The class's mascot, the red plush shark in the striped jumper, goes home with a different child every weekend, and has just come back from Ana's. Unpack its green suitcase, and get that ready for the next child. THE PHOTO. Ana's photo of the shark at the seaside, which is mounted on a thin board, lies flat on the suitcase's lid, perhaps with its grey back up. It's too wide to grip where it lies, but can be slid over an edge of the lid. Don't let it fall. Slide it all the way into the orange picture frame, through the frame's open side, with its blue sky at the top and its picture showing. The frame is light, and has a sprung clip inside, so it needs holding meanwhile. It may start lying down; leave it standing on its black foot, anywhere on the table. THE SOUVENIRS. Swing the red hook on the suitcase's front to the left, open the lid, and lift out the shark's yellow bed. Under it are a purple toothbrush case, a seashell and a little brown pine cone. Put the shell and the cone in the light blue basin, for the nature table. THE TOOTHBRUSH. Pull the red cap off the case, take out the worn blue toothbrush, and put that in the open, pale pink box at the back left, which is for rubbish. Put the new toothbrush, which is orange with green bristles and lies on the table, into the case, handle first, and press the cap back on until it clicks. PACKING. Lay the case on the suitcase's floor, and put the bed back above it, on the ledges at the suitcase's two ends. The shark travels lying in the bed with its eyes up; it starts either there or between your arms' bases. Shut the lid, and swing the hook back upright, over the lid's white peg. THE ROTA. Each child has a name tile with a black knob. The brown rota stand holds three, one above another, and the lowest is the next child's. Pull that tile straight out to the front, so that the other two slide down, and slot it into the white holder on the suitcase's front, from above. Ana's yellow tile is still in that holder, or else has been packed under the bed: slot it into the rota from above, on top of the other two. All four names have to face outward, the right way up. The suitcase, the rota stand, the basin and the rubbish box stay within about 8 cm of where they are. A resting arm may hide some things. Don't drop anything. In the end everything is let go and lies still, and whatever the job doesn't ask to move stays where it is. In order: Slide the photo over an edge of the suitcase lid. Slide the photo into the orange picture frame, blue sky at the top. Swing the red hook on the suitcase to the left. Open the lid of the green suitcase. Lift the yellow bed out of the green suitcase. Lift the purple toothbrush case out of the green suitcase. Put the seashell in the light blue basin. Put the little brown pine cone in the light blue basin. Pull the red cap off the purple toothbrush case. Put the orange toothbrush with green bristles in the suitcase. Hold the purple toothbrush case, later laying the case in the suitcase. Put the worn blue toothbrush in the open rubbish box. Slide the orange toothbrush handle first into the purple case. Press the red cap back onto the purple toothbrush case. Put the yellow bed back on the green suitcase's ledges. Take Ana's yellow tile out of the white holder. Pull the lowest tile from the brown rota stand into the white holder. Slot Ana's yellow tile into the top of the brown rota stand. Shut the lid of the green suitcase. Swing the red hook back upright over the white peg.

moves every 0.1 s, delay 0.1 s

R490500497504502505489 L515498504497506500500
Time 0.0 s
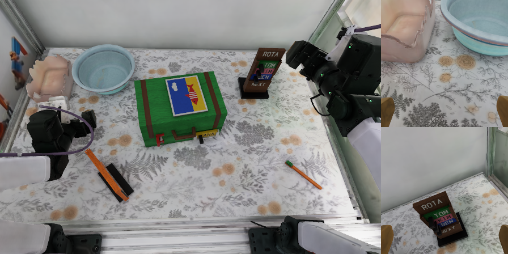C561 R585599359510537592593529478093 L414659346483546587598498520093

R480501494509505510489 L530495507493512500500
R478499493511506511495 L533493509493514500500
R477492490516508514489 L534480515494517499500
R478484489521509517489 L531473516494519499500
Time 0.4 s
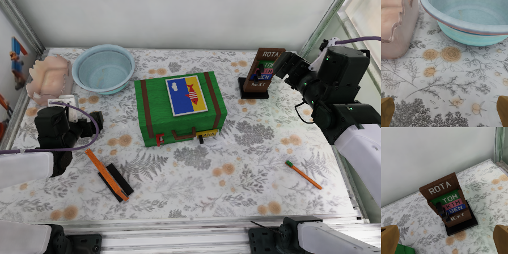C561 R577607357507540591591535478080 L420661347491553584599498512093

R480484490520509517494 L528472515495518499500
R479486489519508518489 L532472513494521499500
R478487489519508519489 L536474510493523499500
R482487489518507517494 L533476508494521499500
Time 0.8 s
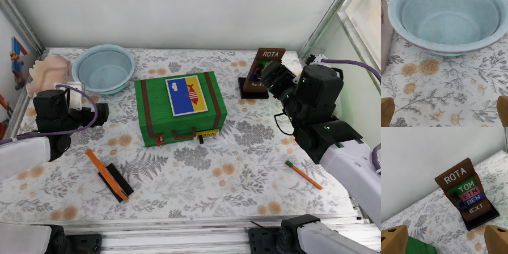C561 R567611353505532594584549479065 L427654353505558581600497496093

R482489488517506518489 L535472508495522499500
R482490488516506519489 L536473506494523499500
R483490488515505518494 L535474506494522499500
R481492487514505518489 L538476507494523499500
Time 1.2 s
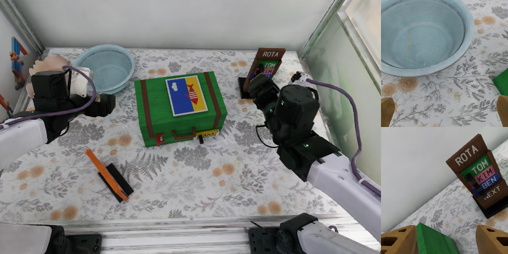C561 R557616348501527596576562482052 L436645358520561577597496478093

R481492487514505519489 L540481505492524499500
R483492488513505518494 L537486503493522499500
R483494487513505520491 L539484502494523499500
R482496486513505521491 L542484502494524499500
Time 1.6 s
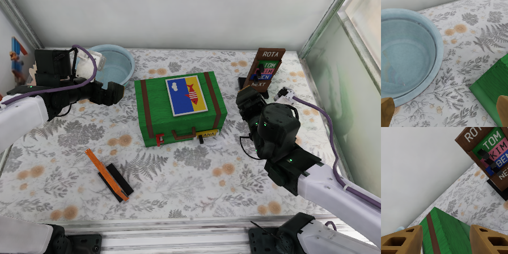C561 R548620343497521598567573486039 L446637362535563569591494459093

R485497487511505519495 L538486502494521499500
R484499486509504520500 L541488501495522499500
R483498485510504522500 L543490498494523499500
R486497487509504519500 L537492498495520499500
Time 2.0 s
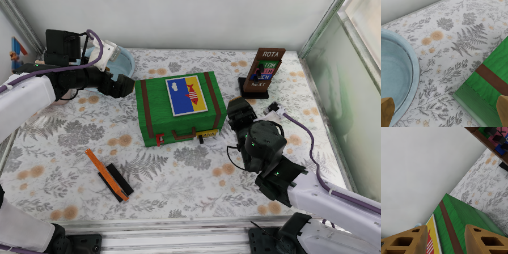C561 R540623338493515599555583491032 L457633366547566559582493443093

R485500486508504519500 L539493496495521499500
R484498484508504522500 L541493494494522499500
R487497486507503519500 L536494495495519498500
R488500485506503520500 L540496492494521498500
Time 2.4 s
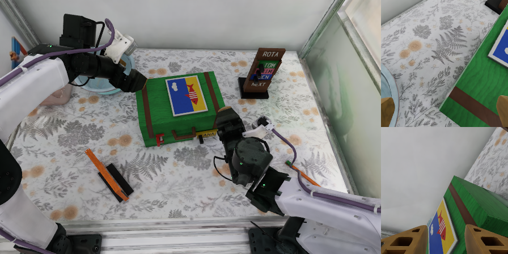C561 R532627332488510599542591495032 L468630368556567548570491429093

R488500483506503522500 L542498488493522498500
R490500486505503519500 L535498491495519498500
R489501484505502520500 L538500485495521498500
R488500484505502522500 L540500483494522499500
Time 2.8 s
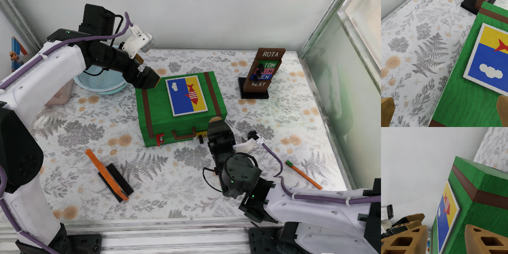C561 R526630326485506599528596498032 L479629368564568535557489418093

R492501486504502518500 L534499487495519498500
R491501485504502519500 L535501481495520498500
R494498486504503520500 L531503477494519499500
R492501485503501518500 L530501480494519499500
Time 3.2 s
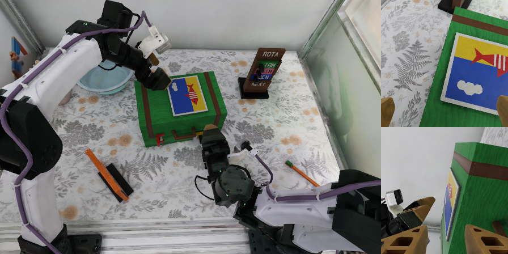C561 R520633321483502598514599500032 L490629367569569523542488410093

R498498490502502514500 L523501482495515498500
R500499493501502511500 L519500484496512498500
R498502494501501507500 L515499487496509498500
R495507493500500504500 L516496493498508497500
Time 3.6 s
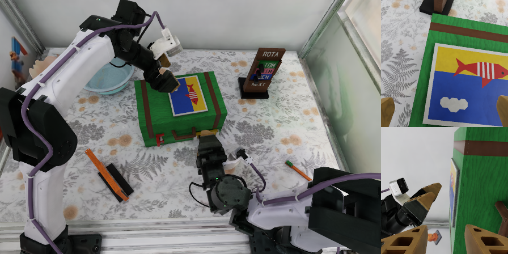C561 R517633318481499598503600501032 L496629365570569514531488406093

R495507493 L516497492498508497500
R497504494500500503500 L515498491498507498500
R498503495 L513499491498507498500
R498503496500500502500 L513498492498506498500
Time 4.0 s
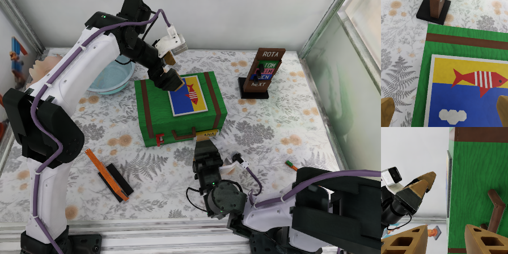C561 R515636316479500598502600501032 L500627365571569513527490404093

R497505496 L513499493498506498500
R497504496 L511500493497506498500
R499502498 L509501492497505498500
L506502491496504498500
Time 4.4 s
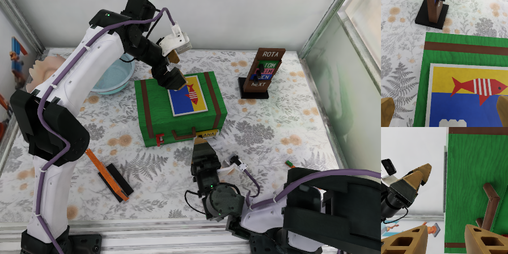C561 R514638314477500597502600500032 L503626366572568513525492403093

R502498500 L505502491496504498500
R502498500 L505502491496504498500
R501499500 L505502491496504498500
L505502493497503498500
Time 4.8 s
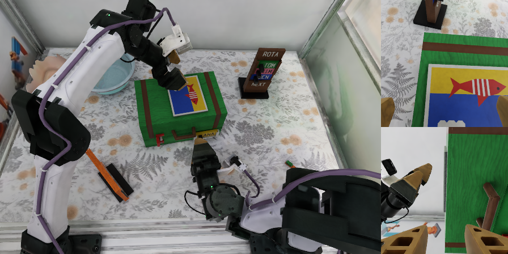C561 R514638314478500597501600501032 L503626365572568511524491403093

L503501495498502499500
L502500498
R499498500
R499498500
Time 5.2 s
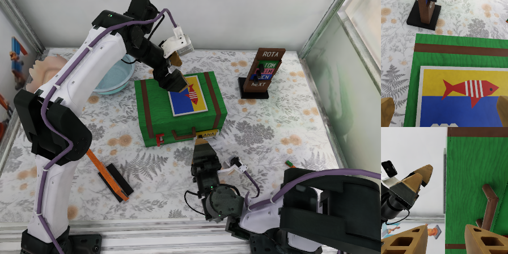C561 R514638314479499598501600501032 L504626364574567508521488403093

R499498500
R499499501
hold
hold
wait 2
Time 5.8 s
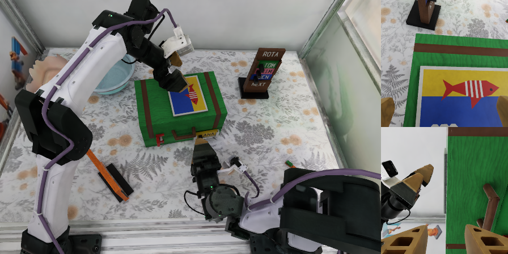C561 R514638314479499598500600501032 L504627364574567508521488403093

hold
L502506500503500498500
L504512499506501497500
L504517498506501497500
L504502500508500496500
L503491501508500496500
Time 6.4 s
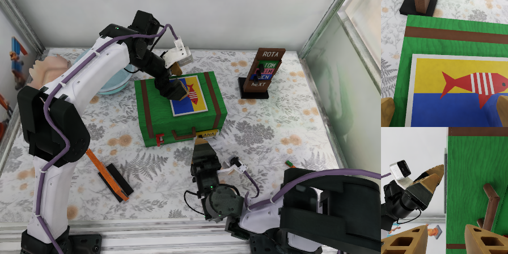C561 R514638314479499598500600501032 L504636363573568506520486403093

L502495499505500498500
L500498497502500499500
L499500496501500500500
L499500495500500500500
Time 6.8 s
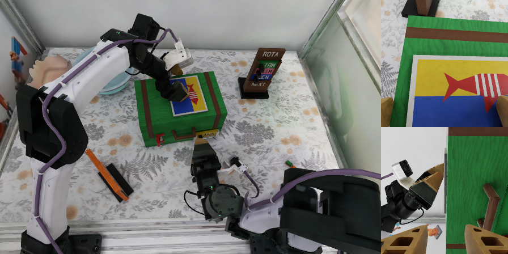C561 R514637314479499598500600501032 L505637363574567507520489403093

L499503494
L499505494499500501500
L498508493498500501500
L498509493497500502500
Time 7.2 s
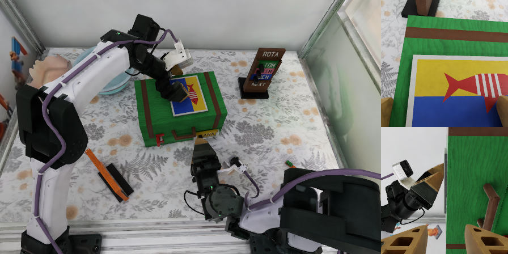C561 R514637314479499598500600501032 L505638363574566507520489403093

L498509493497500502500
L498509493498499502500
L498508493498499502500
L498509493497499502500
L498509493497500503500
L498509493497500503500
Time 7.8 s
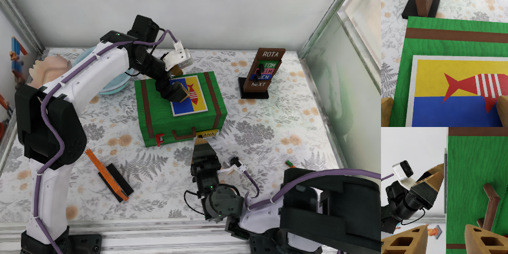C561 R514637314479499598500600501032 L505638363575565508520489403093

L498508493497500503500
L498508493497500503500
L497508491494500504500
L496507488491500506500
L498498492494499505500
L499490494496498503500
L499488492498499502500
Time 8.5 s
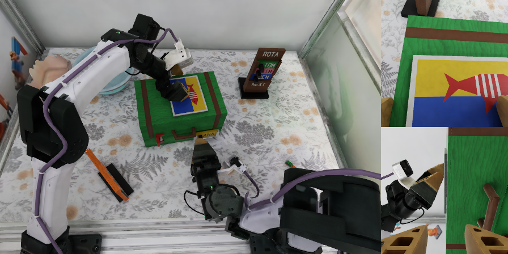C561 R514637314479499598500600501032 L505637363574567507520488403093

L499485490499500500500
L499486490
L499486490
L499486490
L499486490
L499486490
L499486490
L499487490
L499487491
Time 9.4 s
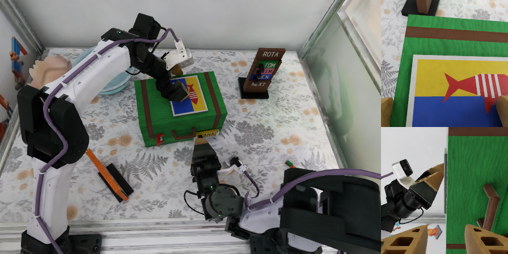C561 R514637314479499598500600501032 L505637363573568507520489403093

L499487491
L500487491
L500487491
L500487491
L497497496497501500500
L493506500495502501500
L493506502494502501500
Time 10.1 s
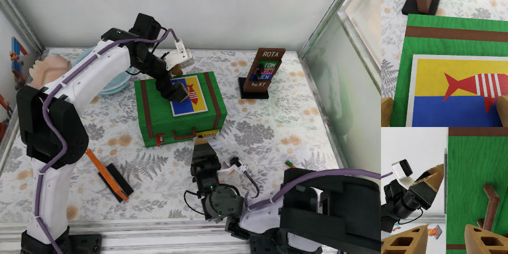C561 R514637314479499598500600501032 L505637363572569508521489403093

L494506505494502501500
L498503509498501499500
L502504516502499499500
L502508514503498499500
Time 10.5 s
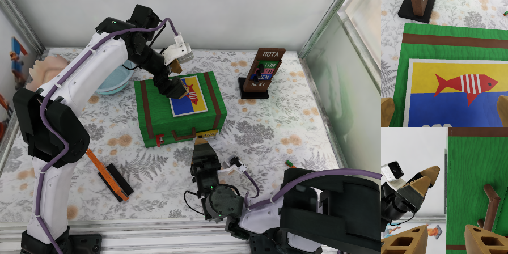C561 R514637314479499598500600501032 L504631361572569504519486403093

L503506513505497499500
L503509510504498499500
L503506508504498499500
L502499510506498497500
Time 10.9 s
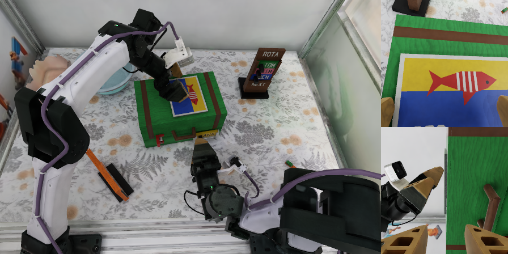C561 R514637314479499598500600501032 L504634359572570502519483403093

L501498509506499497500
L502498510506499497500
L502498513506499497500
L503499514506498497500
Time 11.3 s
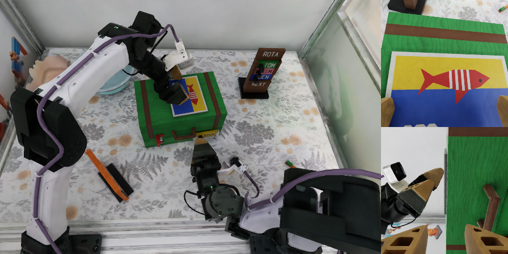C561 R514637314479499598500600501032 L504634357572570501519482404093

L502499515506498497500
L502498515506498497500
L502498516506498497500
L502498516506498497500
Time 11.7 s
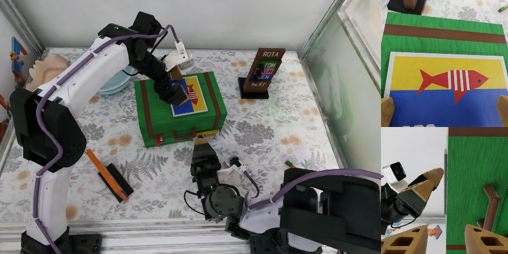C561 R514637314479499598500600501032 L505634357572570501519482404093

L501499515506499497500
L501500512505499498500
L501501508503499499500
L501501505
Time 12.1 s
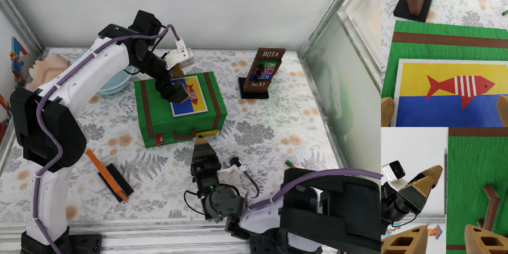C561 R514637314479499598500600501032 L506633359573568505519486403093

L499502503
L499502502
L499503501
L499503501
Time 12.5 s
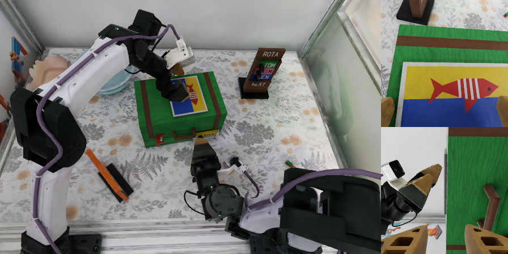C561 R514637314479499598500600501032 L506633360574567506519487403093

L499503501
L499503501
L499502501
L499502501
L499502501
L499502500
L499502501
L499502501
L499502501
L499502500
hold
L500505502501500500500
L500507503502501499500
L501507503
L501510502
L501514500500501500500
L500516499
L500515499499500500500
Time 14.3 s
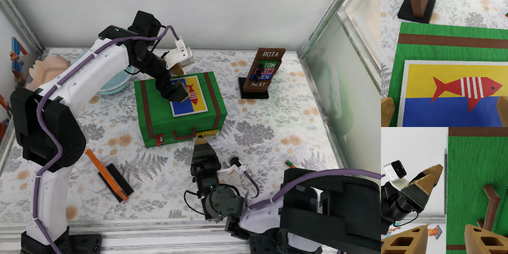C561 R514637314479499598500600501032 L505634360574567506520487403093

L501513499
L501509500
L501507500
L501507500
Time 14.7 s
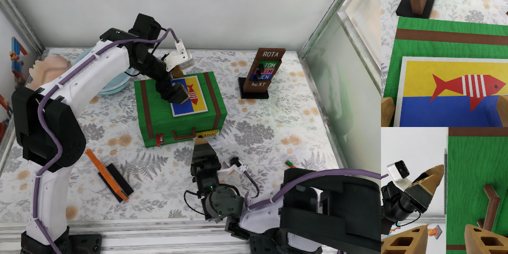C561 R514637314479499598500600501032 L505636360573568506520487403093

L501507500
L501507500
L500507499
L500507498
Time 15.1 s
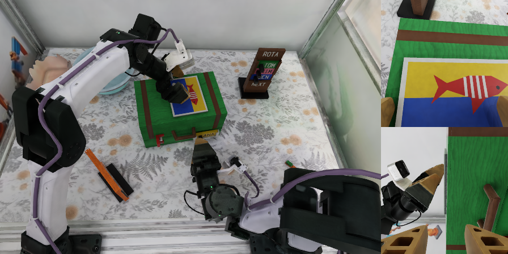C561 R514637314479499598500600501032 L506636361574567506520488403093

L500507497
L499506496
L498506495498500502500
L498506495498500502500
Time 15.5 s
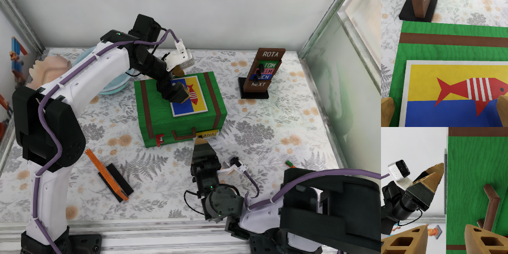C561 R514637314479499598500600501032 L506636361575566507519489403093

L499508494499500503500
L499509493500499503500
L500509489499499503500
L500510486498498504500
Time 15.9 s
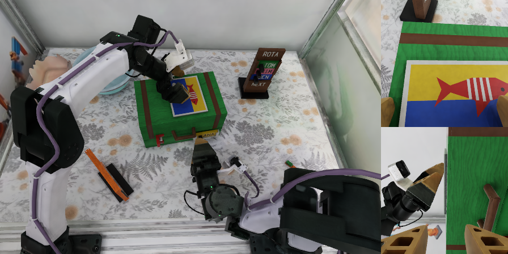C561 R514637314479499598500600501032 L506636361575565509519491402093

L500509483497498504500
L501509478496498504500
L502508471494498505500
L503508467493498505500
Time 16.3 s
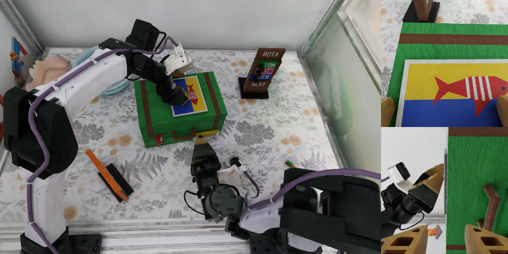C561 R514637314479499598500600501032 L506637360576564512520495402093

L504507465493499505500
L505507466493499504500
L504507470493500504500
L504507472492500503500
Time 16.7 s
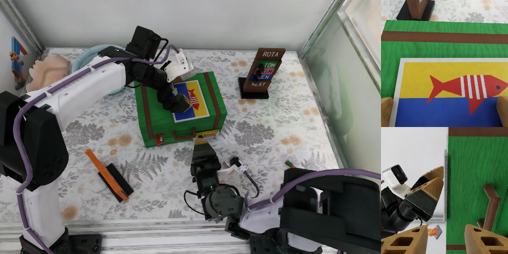C561 R514637314479499598500600501032 L507637354575565513522495403093

L503507474492501503500
L503507473492501503500
L503508472491502504500
L503508471491502504500
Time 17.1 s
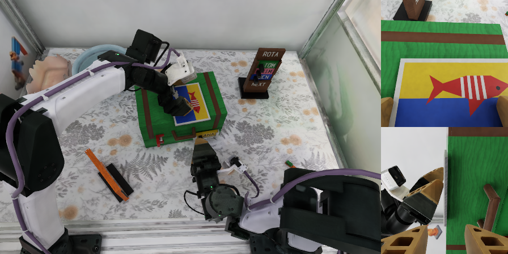C561 R514637314479499598500600501032 L508637352575564513522495403093

L503508471491502504500
L502508472491502503500
L501508475491502504500
L501508478492502504500
